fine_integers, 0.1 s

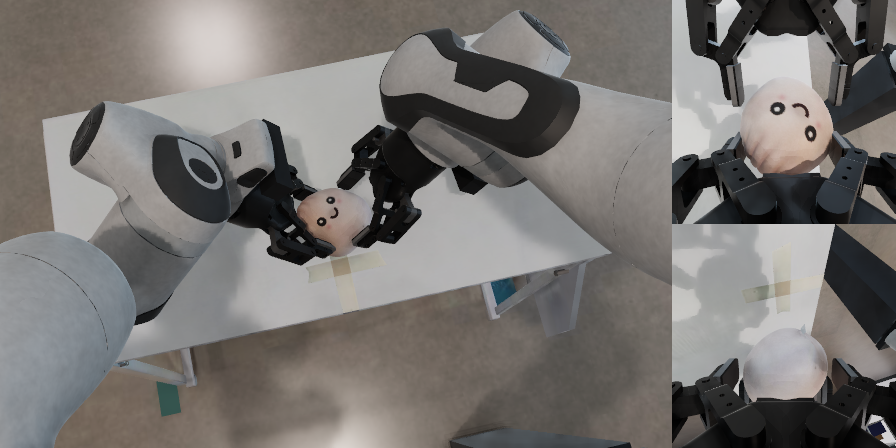R 435 -6 139, -23 64 -73, -95 0 30, 85. L 432 38 132, -22 -64 -73, -96 0 29, 72. Camera 201 65 1002, 25 -5 -97, -22 -98 0
43504,-626,13874,-17963,20040,9877,8497,43229,3840,13176,18113,-16170,3632,7250

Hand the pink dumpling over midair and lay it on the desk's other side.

43438,-118,13397,-17938,20013,9843,8497,43229,3834,13166,18107,-16163,3637,3227
